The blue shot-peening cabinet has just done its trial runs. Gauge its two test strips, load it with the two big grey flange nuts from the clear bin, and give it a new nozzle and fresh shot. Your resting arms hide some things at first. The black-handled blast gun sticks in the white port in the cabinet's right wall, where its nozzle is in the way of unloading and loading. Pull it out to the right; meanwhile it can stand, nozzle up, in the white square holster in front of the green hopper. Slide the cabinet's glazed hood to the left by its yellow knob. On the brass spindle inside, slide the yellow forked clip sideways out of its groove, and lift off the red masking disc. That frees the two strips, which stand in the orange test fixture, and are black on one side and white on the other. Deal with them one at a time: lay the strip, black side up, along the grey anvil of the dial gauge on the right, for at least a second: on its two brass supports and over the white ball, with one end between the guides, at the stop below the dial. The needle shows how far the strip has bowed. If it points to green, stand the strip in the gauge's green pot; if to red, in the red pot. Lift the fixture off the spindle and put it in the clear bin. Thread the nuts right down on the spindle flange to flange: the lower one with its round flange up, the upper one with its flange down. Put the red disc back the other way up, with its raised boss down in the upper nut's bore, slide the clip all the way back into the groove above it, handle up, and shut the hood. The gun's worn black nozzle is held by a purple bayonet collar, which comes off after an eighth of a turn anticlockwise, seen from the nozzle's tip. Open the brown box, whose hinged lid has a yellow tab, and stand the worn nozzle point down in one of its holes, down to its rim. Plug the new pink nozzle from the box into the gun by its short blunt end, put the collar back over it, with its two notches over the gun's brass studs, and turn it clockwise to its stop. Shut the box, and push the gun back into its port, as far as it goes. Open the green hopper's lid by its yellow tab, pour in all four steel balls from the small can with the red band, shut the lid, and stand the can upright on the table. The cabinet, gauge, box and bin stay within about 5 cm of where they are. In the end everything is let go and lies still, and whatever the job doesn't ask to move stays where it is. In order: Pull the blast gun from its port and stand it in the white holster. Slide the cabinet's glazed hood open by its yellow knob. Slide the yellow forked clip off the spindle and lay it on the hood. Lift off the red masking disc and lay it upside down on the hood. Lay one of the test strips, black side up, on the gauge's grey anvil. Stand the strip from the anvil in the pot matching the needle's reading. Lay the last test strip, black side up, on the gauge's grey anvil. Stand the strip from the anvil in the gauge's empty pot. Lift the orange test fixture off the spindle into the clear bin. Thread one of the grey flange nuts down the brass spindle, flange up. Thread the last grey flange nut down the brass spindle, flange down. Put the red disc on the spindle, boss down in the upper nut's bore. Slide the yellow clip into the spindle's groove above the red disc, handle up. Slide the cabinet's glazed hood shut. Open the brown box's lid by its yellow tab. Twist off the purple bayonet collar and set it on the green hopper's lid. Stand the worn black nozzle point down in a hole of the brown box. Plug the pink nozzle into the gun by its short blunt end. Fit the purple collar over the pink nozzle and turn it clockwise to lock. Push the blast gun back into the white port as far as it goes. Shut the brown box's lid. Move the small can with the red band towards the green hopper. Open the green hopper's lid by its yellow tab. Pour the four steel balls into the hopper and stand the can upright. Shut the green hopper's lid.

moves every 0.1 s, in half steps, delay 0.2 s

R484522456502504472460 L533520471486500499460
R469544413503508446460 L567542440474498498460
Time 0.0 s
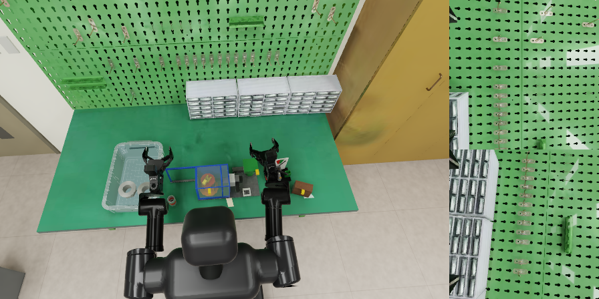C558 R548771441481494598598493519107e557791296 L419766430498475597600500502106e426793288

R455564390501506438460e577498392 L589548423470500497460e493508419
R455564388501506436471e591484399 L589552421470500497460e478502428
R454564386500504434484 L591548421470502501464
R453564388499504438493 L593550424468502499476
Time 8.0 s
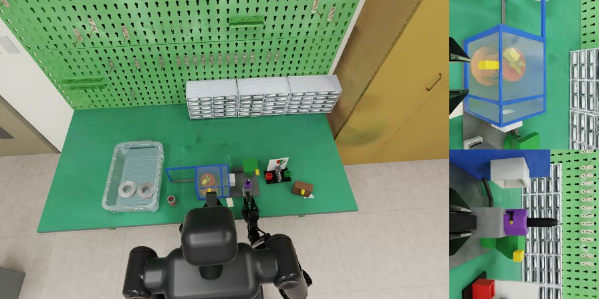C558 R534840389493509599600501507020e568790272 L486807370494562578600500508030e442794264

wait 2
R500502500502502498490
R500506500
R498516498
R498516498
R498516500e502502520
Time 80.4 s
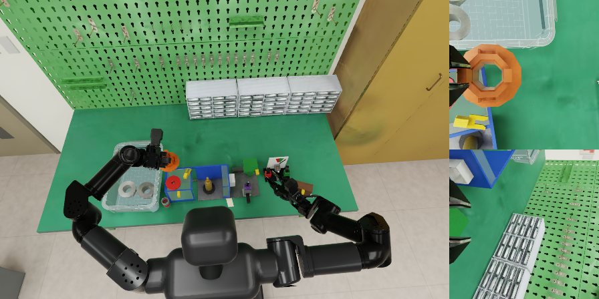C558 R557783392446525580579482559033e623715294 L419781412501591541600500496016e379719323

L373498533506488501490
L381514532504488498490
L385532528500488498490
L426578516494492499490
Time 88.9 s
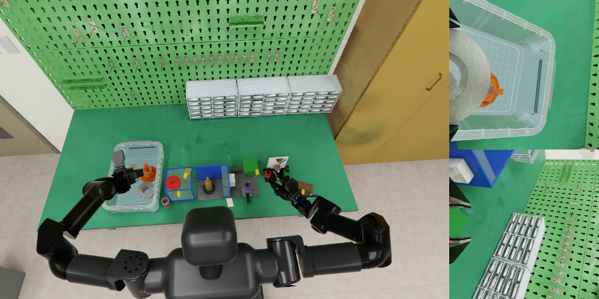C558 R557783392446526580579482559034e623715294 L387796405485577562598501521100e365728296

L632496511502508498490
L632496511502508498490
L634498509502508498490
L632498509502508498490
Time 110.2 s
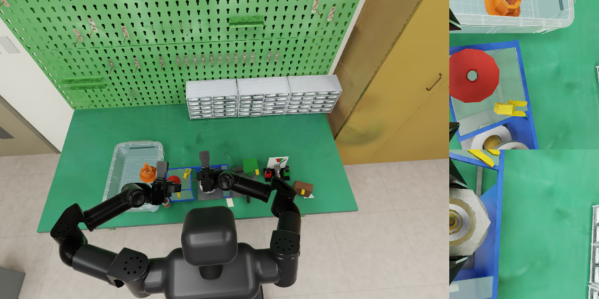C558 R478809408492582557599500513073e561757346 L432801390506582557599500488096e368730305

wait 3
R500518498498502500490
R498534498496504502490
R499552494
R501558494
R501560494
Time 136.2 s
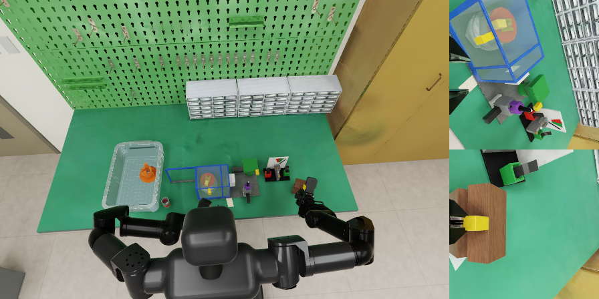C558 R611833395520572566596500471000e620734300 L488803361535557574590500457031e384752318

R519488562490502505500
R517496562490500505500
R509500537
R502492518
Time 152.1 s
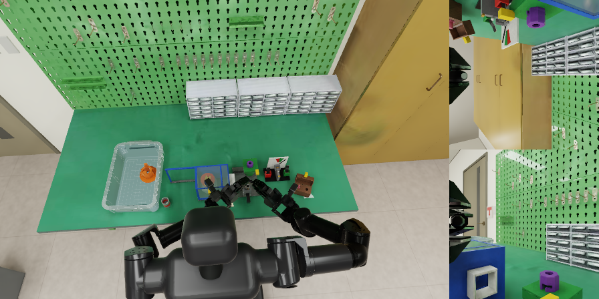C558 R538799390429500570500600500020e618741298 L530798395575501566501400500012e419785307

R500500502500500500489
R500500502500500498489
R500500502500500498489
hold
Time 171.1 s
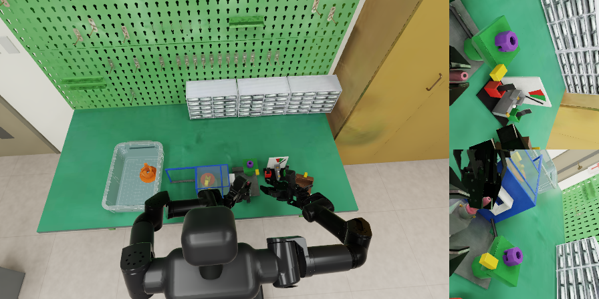C558 R552816395426542553567531568055e618741299 L533823400554547570579500439029e427763335

hold
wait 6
R488506543503496484500 L473478466
R477514584507490470500 L444454431
R466500614511488469500 L425452419496494502500
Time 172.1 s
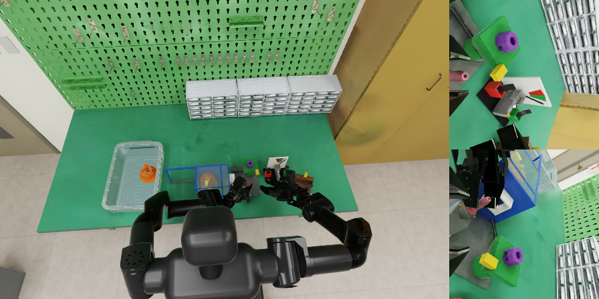C558 R552818397428546552567528569055e616743302 L531821398553547570580500439033e423763334

R466498618511490467500 L418456421494490503500
R464498615511488467500 L416460423494490503500
R462500613509488469500 L412462426494488503500
R476494572506494482500 L410464426494488503500
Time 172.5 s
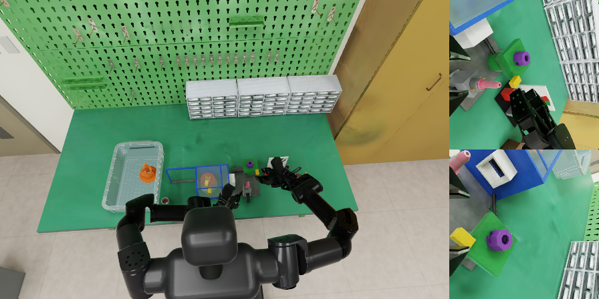C558 R546821418437561548565507576055e608751314 L514813382547551572584500445033e406759330

R486488527 L410464424492488503500
R504500502 L410466424492488503500
R504504498 L410464426494488503500
R504504500 L448480455496492502500
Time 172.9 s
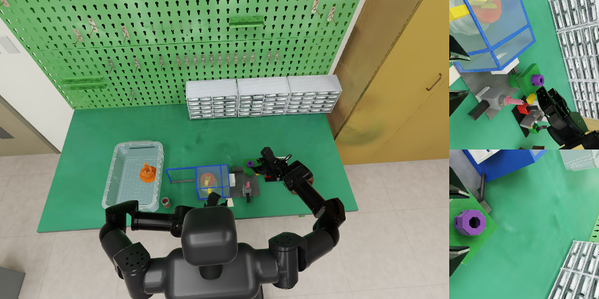C558 R543820427440564548563500578055e601753322 L494806367538556574589501454033e391755322

R504504500 L487494483
hold
hold
hold
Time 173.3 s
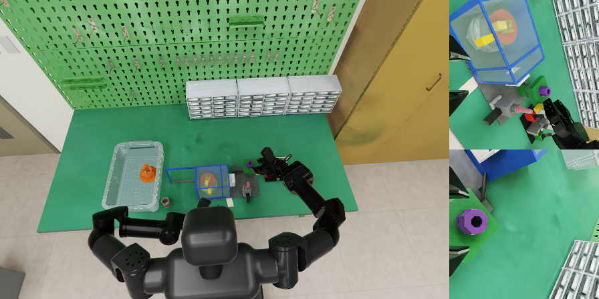C558 R543821427440564548563500578055e601754323 L488803361535558574590501457033e384752317

R489512507
R481520514
R475520516
R479514514
R483512511
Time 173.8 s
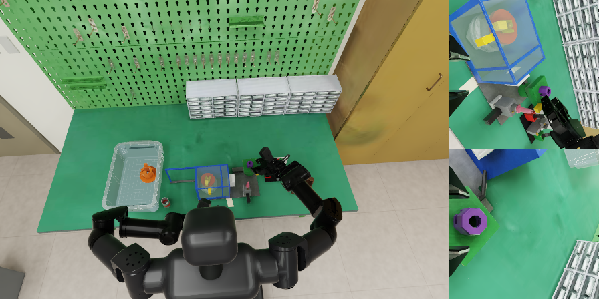C558 R541824429441565548563500578055e599755324 L488803361535558574590500457033e384753317

R487508509
R489508509
R489506509
R487508507
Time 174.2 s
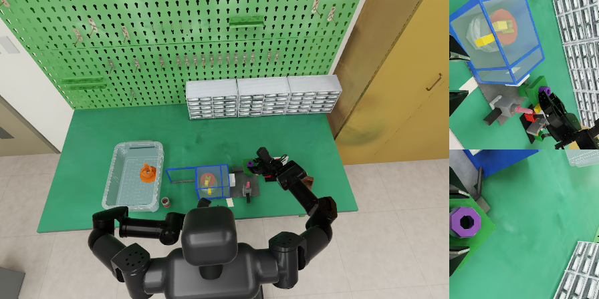C558 R539826431441565548563500578055e595757326 L488803361535558574590500457033e384753317

R487506509
R492504505502498500464
R496500504502498500464
R500500500500500500475
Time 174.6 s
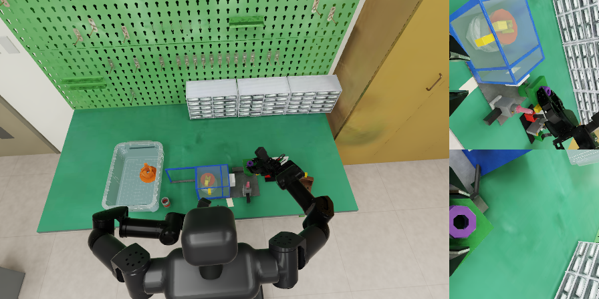C558 R537828432441564548563499578045e593758328 L488803361535558574590500457033e384753317

R500498500500500500485
R500498500500500500485
R500500500500500502485
hold
hold
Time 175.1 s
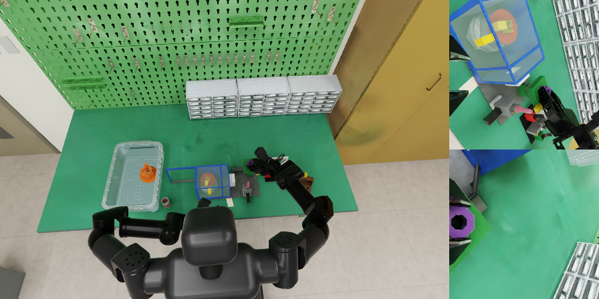C558 R537828432440564548562500578035e593758328 L488803361535558574590500457033e384753317

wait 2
R497460488
R496422476
R496410451
R494424429
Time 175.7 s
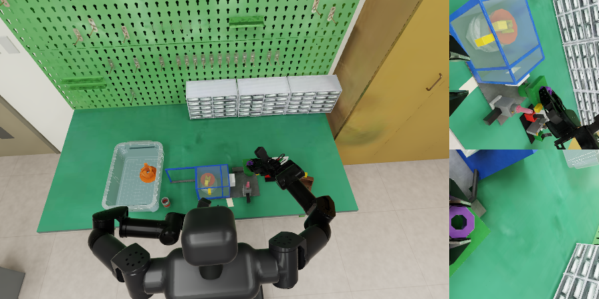C558 R536821429440564548563501578035e598755325 L488803361535558574590500457033e384753317

R490448409500500498490
R488462401
R487482396498500498490
R491500395498502498490e539474439
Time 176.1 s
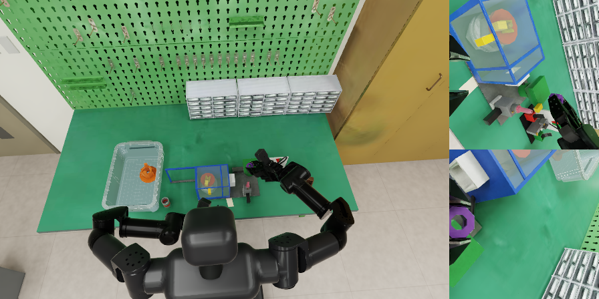C558 R533808413441563549564500577035e609747316 L488803361535558574590500457033e384753317

R494522431e518496459
R497542470
R501530492
R498512496
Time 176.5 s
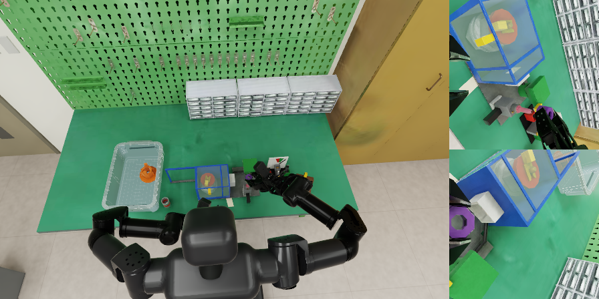C558 R532810400442564550564499577035e614744308 L488803361535558574590500457033e384753317

hold
hold
R500518500
R500534500
R500548496
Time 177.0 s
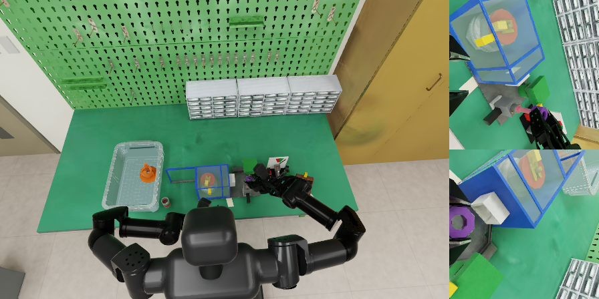C558 R532812400442564550564499576035e613746308 L488803361535558574590500457033e384753317

R500546498
R498546498
R498544498
R498530496
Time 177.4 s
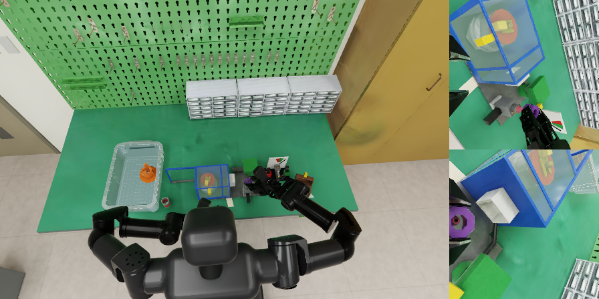C558 R532821400442564550564499576035e612750308 L488803361535558574590500457033e384753317

R500520496
R500518500
R498522498
R498522498
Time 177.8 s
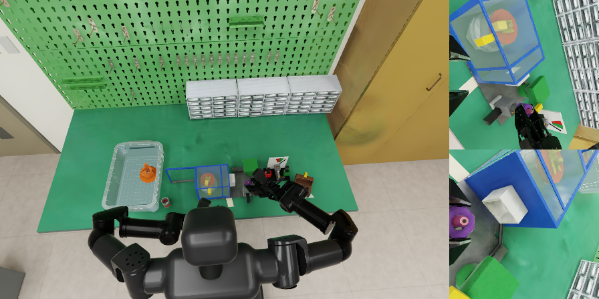C558 R532826400442564550564499576035e610752308 L488803361535558574590500457033e384753317

R500516498
R500514498
R500514498
R500510496
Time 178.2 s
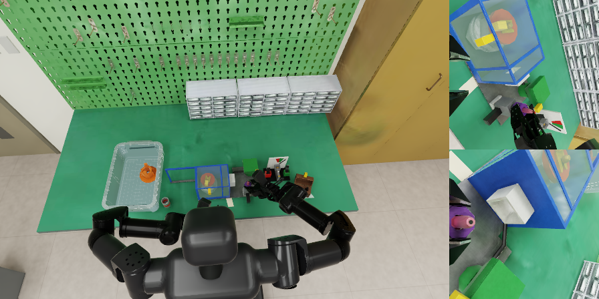C558 R532829400442564550564499576035e609754308 L488803361535558574590500457033e384753317

R500512496
R498514498
R498512498
R500506498
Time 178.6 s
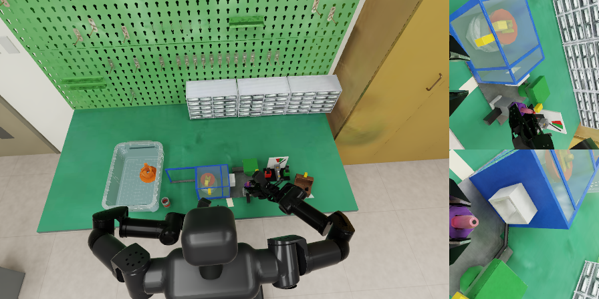C558 R532831400442564550564499576035e609755308 L488803361535558574590500457033e384753317

hold
hold
R500504498
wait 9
R500502498500514498490
R502502498500530498490
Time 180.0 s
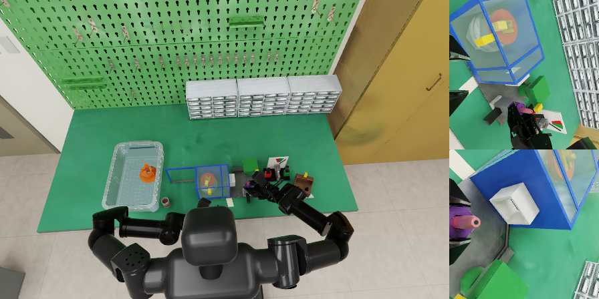C558 R532831400441564550564499577035e608756308 L488803361535558574590500457033e384753317

R501504494498534500490
R501504494498534500490
R500504496498534500490
R500504498498534500490
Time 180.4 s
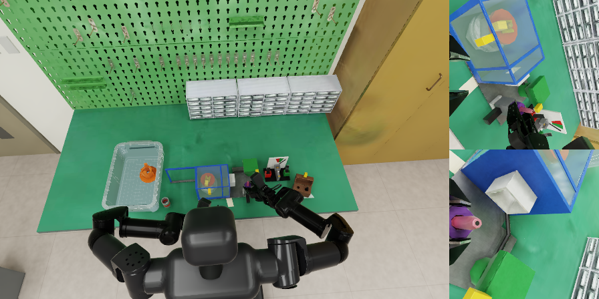C558 R532831400456564563581499559035e608758306 L488803361535558574590500457033e384753317

R500502498498534500490
R500500498500534500490
R500502498500532502490
R500502498500534502490
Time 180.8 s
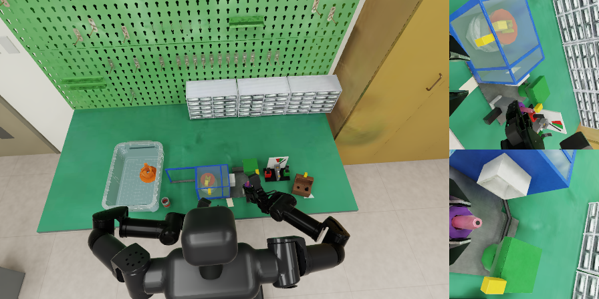C558 R533831400473564572593498536035e604763304 L488803361535558574590500457033e384753317

R500502498498534502490
R500502498498534502490
R500500498500534500490e459544486
R498500500500534502490e453546486
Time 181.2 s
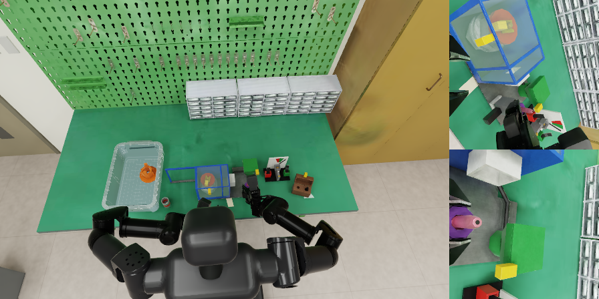C558 R533831400492564576599499512035e599770302 L488803361535558574590500457033e384753317

R498502500500520502521
R498500500500506502521
R500498502500502502516
R502494504500500500505
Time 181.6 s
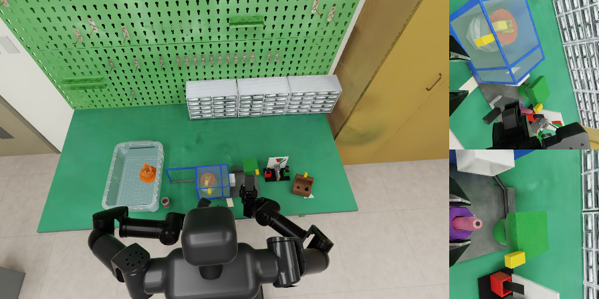C558 R533832400503565576600499497051e593776301 L488803361535558574590500457033e384753317

R502494504
R501492506
R501492506
R502494504
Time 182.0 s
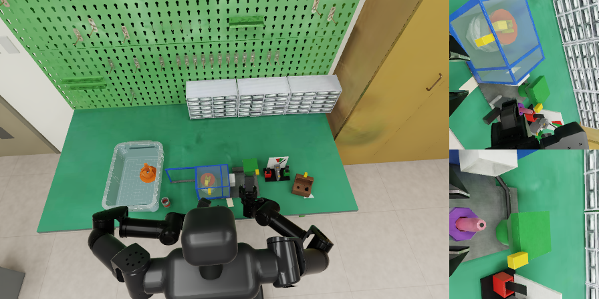C558 R533832399503565576600499497055e593776301 L488803361535558574590500457033e384753317

hold
hold
hold
hold
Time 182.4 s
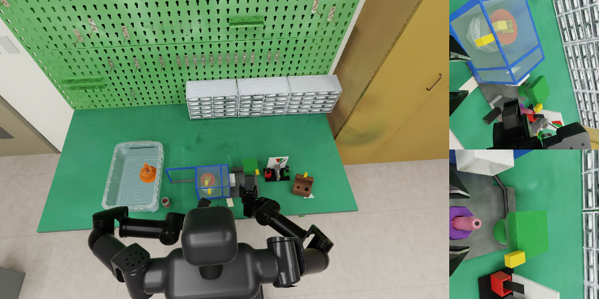C558 R533832400503565576600499497055e594775298 L488803361535558574590500457033e384753317

R500484456512500501500
R497468413526498500500
R499520396542494500500
R499544424534494499500
R503576416536494497500
R499540446538494501500
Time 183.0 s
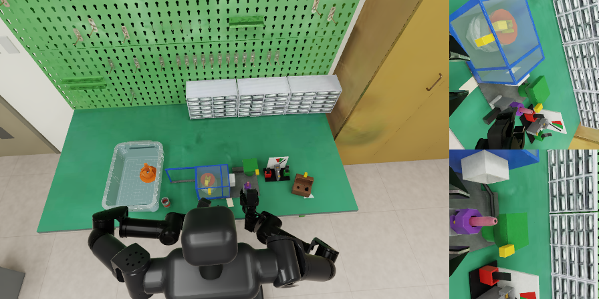C558 R534830386501542591600499499055e595776287 L488803361535558574590500457033e384753317

R498592434528494498495
R501584460536496501495
R497584460520498498500
R494540481506500499500e450524494
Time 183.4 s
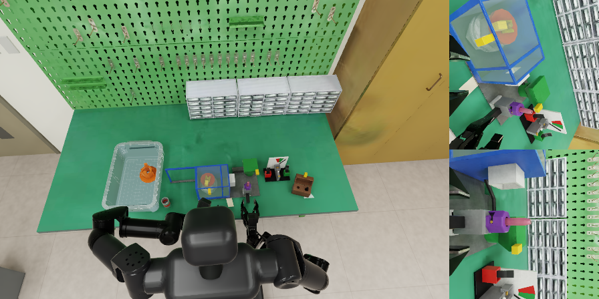C558 R535840377497511599600500503052e586783279 L488803361535558574590500457033e384753317

R494508499
R500500500
R499502494
R499502494
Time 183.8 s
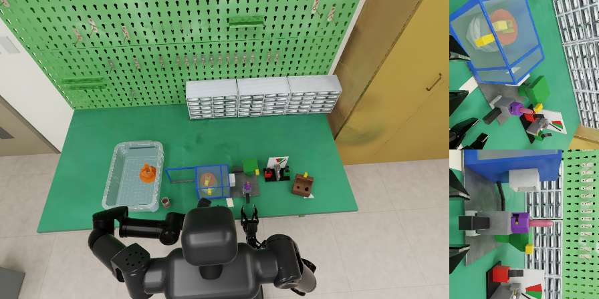C558 R534845376497508600600499503051e577788278 L488803361535558574590500457033e384753317

R498502496
hold
hold
R500502520
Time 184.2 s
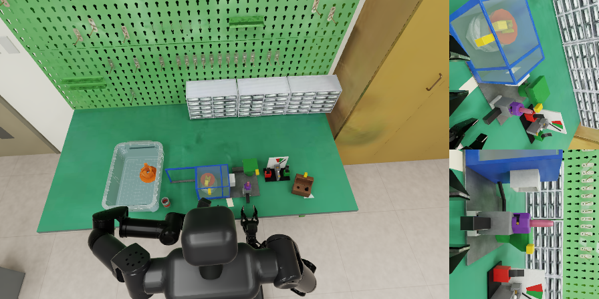C558 R534845375497508600600499503051e576788279 L488803361535558574590500457033e384753317

R499504538
R502500546
R501500540
R500500522
R498500518
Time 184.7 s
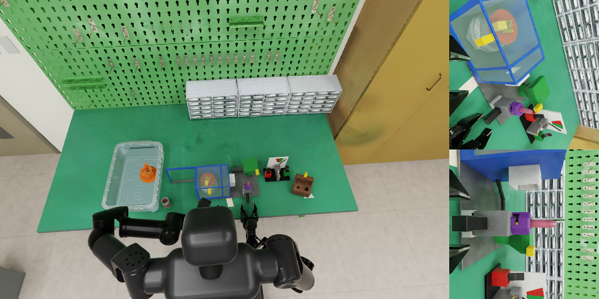C558 R534846382497509600600499503051e575788281 L488803361535558574590500457033e384753317

R500502520
R500500522
R500498520
R500500518
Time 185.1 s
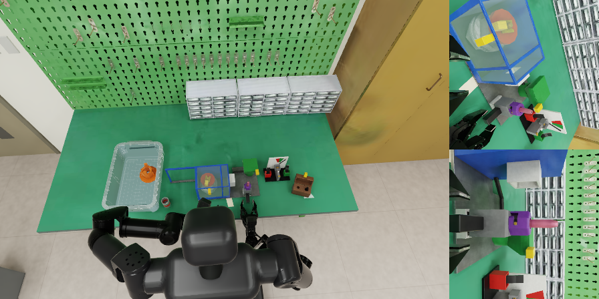C558 R534846385497509600600499503051e573789283 L488803361535558574590500457033e384753317

R500500518
R500500518
R499498512502500500460
R501498506502500498460
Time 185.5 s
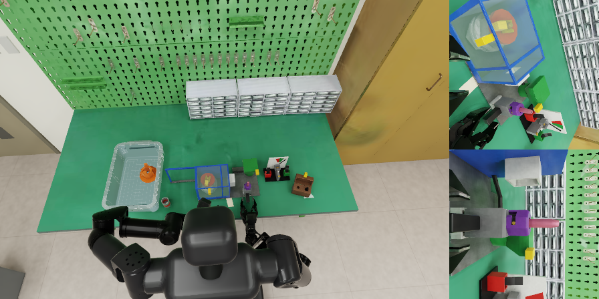C558 R534846388497509600600499503051e572789285 L488803361535558574590500457033e384753317

R500498502500500500468
R500498504500500500486
R500498504500500500488
R500498504500500500488
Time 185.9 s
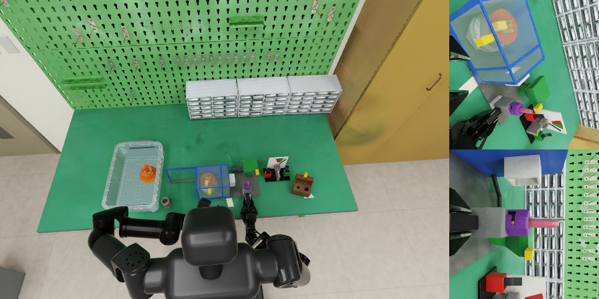C558 R534846388497508600600499503020e572789286 L488803361535558574590500457033e384753317

R500500502500500500488
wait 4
R502492502500494500490
R504484500500490500490
R502470500502494500490
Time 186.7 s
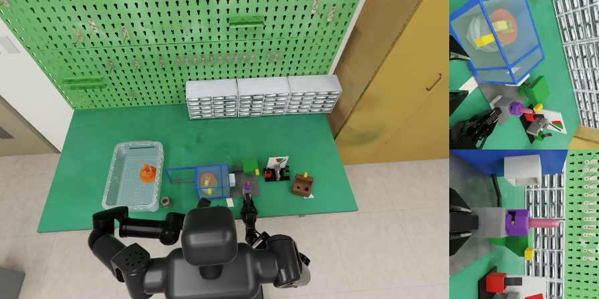C558 R534846388496509600600499504020e574789285 L488803361535558574590500457033e384753317

R500458498
R508442501504500482490
R516430503503498464490
R525442508505498446490
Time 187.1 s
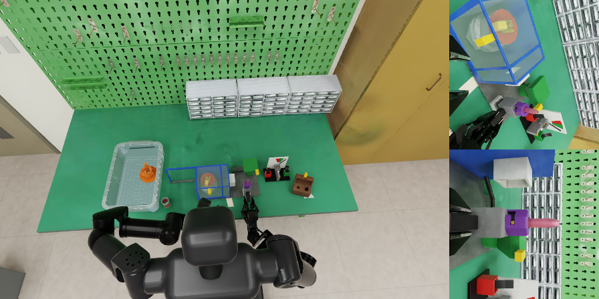C558 R535839389494509599600493506020e581785285 L488803361535558574590500457033e384753317

R529460511508498432490
R531468513508498426490
R531466515508498426490
R527468516508500426490e521482508
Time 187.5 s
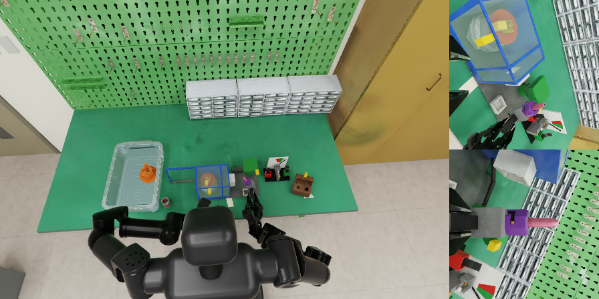C558 R541831391497508600585447507020e593779287 L488803361535558574590500457033e384753317

R523472516508500426490e511490509
R516484519508500428490
R508494523508498428490
R504496524508498428490
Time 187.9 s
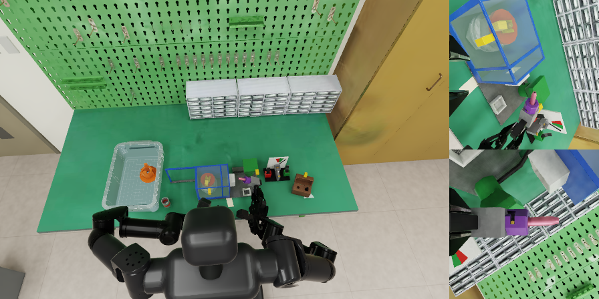C558 R547828394501504600543410504020e596776290 L488803361535558574590500457033e384753317

R502498524506500426490
R478504518506500458490
R451506512505498492490
R443508509
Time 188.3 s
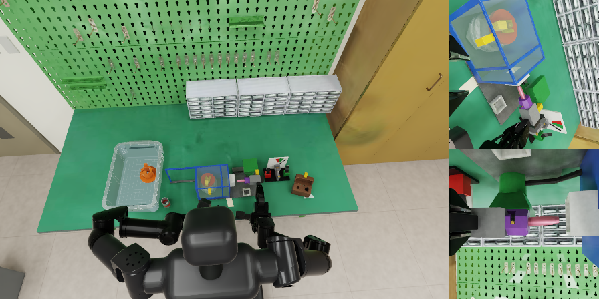C558 R547829398502500600499400500020e592778296 L488803361535558574590500457033e384753317

R447510510
R467504505
R486498501
hold
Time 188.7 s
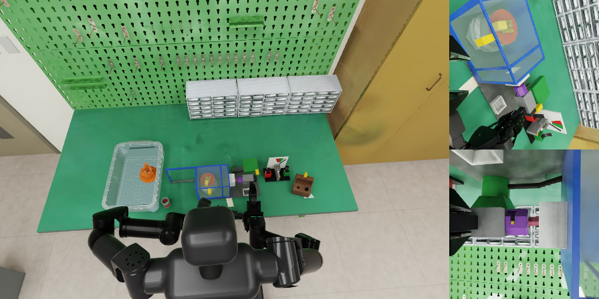C558 R538831400501500600500400500020e586781299 L488803361535558574590500457033e384753317

hold
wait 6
R494500501500496500490
R490498501500494502490
R484500501
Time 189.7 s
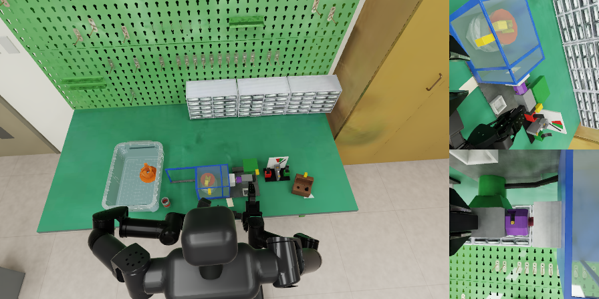C558 R537830400500499600500400499020e585782299 L488803361535558574590500457033e384753317

R476500498
R466500497
R466502497
R468502497
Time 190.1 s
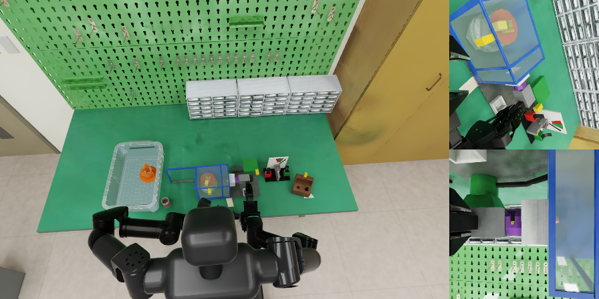C558 R532830399499499600500400499020e583782300 L488803361535558574590500457033e384753317

R468502497
R468502497
R470502499
R480502498
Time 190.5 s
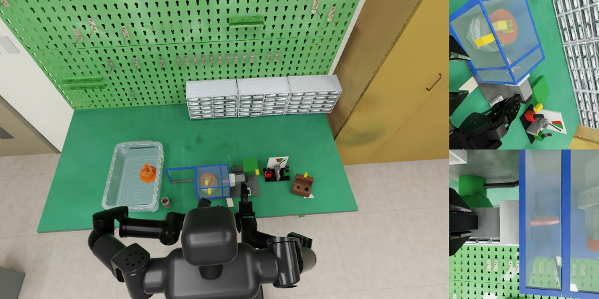C558 R526830399499499600500400499020e579784301 L488803361535558574590500457033e384753317

R486502499
R488502499
R484500499
R486502499
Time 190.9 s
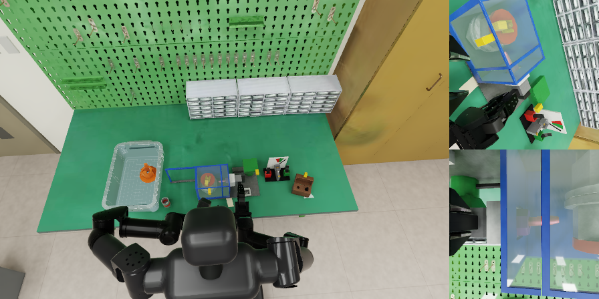C558 R522830399499499600500400499020e576786301 L488803361535558574590500457033e384753317

R486502499
R486502499
R492500499
R496502500
